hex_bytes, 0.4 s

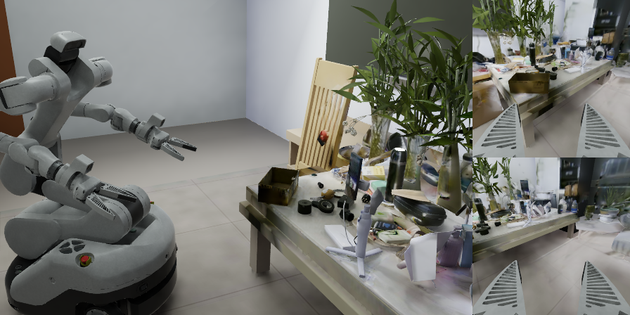R -361 672 1371, 88 38 -30, -32 0 -95, 119. L -200 663 1865, 88 36 -30, -31 -3 -95, 119. Base. Camera 846, 0 34 94, 100 0 0

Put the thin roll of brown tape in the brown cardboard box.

8008008008008008000218008008008008008000249017FA7C4
